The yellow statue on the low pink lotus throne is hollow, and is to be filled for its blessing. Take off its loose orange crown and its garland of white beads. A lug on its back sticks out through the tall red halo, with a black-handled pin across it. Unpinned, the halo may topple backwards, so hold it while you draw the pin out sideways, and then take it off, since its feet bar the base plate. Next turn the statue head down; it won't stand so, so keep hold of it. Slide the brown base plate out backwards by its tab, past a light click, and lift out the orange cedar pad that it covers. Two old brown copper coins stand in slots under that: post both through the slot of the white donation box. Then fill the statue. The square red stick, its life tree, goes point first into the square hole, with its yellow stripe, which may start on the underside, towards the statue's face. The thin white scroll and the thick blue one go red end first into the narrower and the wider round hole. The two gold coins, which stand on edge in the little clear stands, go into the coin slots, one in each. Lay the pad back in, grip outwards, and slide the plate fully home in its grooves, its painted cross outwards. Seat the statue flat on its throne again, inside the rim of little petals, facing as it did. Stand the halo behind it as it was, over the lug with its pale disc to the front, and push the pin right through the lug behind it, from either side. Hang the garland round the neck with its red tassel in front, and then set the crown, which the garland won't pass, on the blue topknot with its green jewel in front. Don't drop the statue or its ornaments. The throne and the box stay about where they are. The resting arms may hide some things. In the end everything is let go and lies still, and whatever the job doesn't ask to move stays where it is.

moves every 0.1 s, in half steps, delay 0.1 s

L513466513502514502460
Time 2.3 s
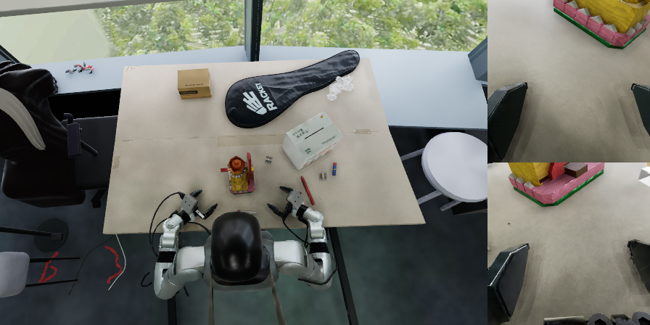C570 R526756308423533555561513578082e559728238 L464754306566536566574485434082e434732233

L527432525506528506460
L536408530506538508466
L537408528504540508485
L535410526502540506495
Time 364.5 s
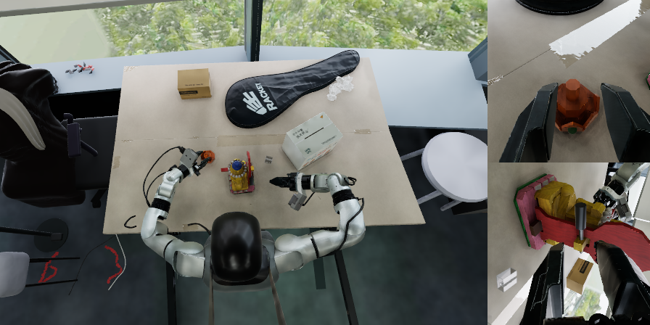C570 R521727314413548512451413498025e573689271 L461747350559540570576500435034e427719273

L507522514
L504514506
L502508504
L502504502
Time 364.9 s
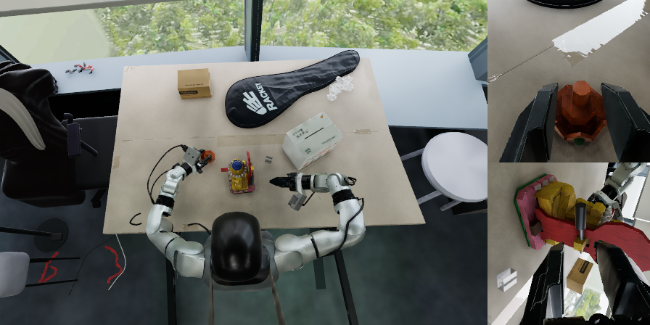C570 R521727314413548512451413498025e573689271 L461749351558541570577501436034e429720275

hold
L504502500502502504466
L504502500502502504466
L504500500500502502480
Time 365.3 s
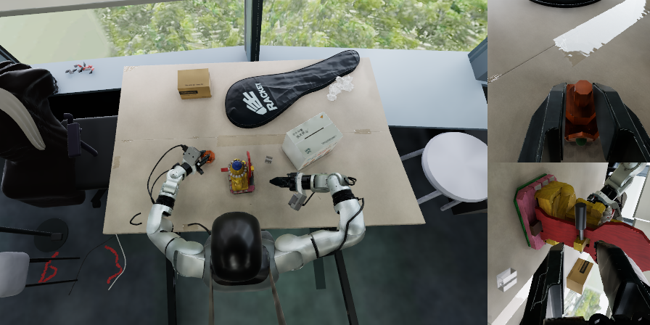C570 R521727314413548512451413498025e573689271 L462749351558541570576502436011e429720275

L504500498500502500490
L502500498500500500489
L500500500500500500489
L500484498
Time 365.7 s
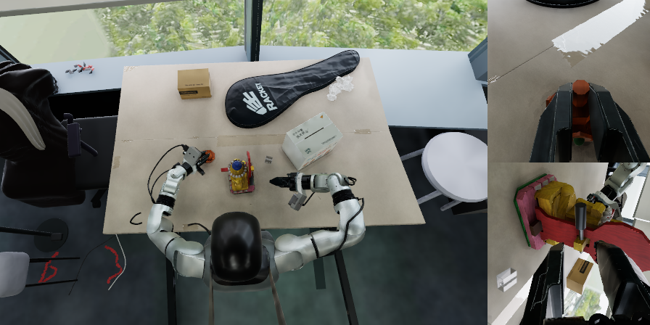C570 R521727314413548512451413498025e573689271 L462749351558542570576502435011e429719275

L498468500
L498436500
L500412502
L500434500
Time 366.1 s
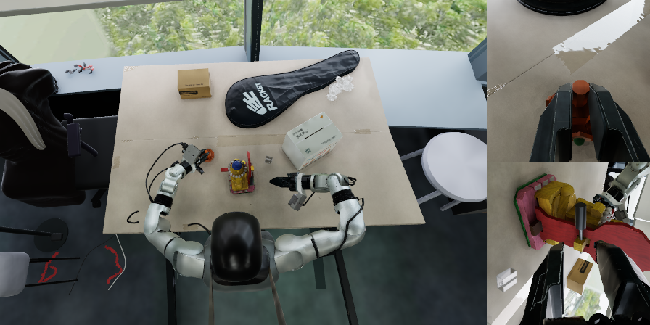C570 R521727314413548512451413498025e573689271 L462741351558543570576504435011e427717275

L502468498
L500490500
L496492502
L496492504
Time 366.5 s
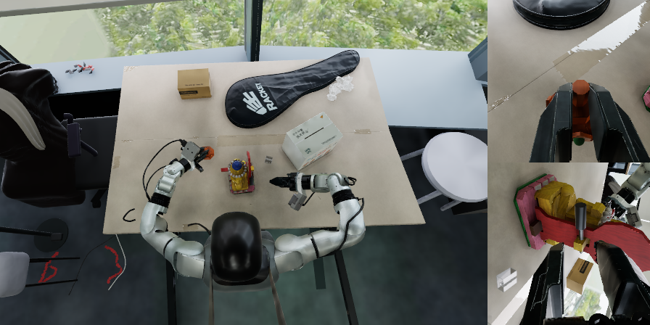C570 R521727314413548512451413498025e573689271 L463738351559543569575502434011e426715275

L496492504
L498494502
L498496502
hold
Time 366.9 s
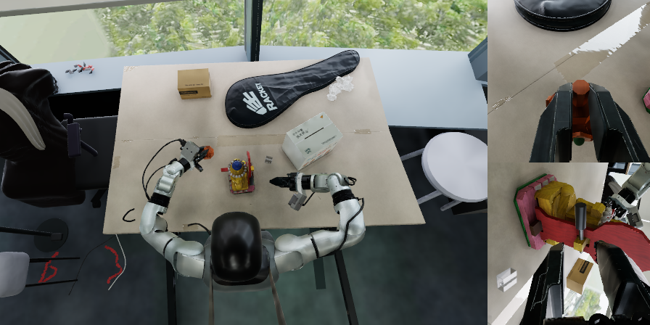C570 R521727314413548512451413498025e573689271 L462737351558542570576502435011e426714275

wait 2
L520464503506514500490
L540428506512526499490
L544406496512536501490
L535408482508536502490
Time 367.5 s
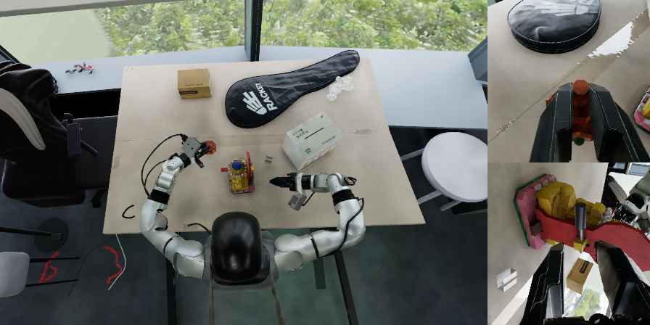C570 R521727314413548512451413498025e573689271 L468725352568536564567506426012e426710278

L526408465504536504490
L524408455502536504490
L527412441498538504490
L528416433496540504490
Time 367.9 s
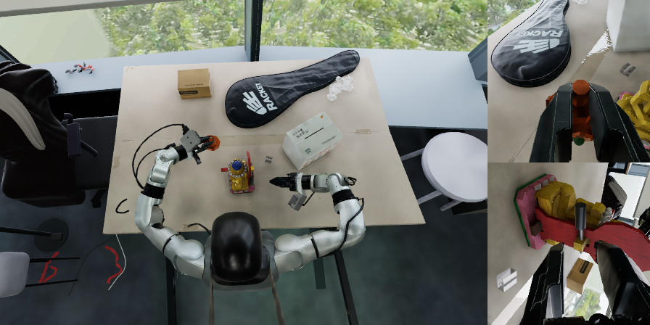C570 R521727314413548512451413498025e573689271 L472706345580535549549511413012e426701280

L534436428492540504490
L540452426490540505490
L552482433486538505490
L553502443484534505490
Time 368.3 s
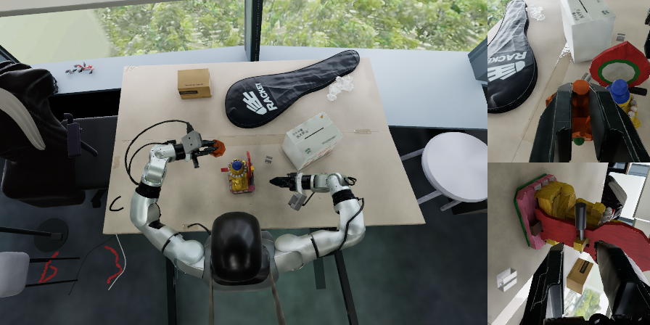C570 R521727314413548512451413498025e573689271 L480694332589539525523509403012e426694282

L544514460486526503490
L537520474490518503490
L535524486492510502490
L533524490492508502490
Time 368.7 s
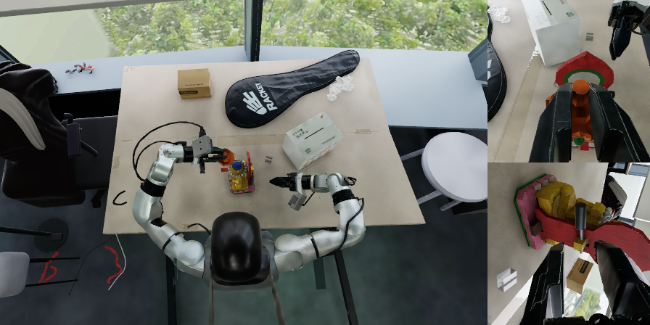C570 R521727314413548512451413498025e573689271 L487696328590541514513505401012e428694284

L526522493494506500490
L520520495494504500490
L518516499
L518514501
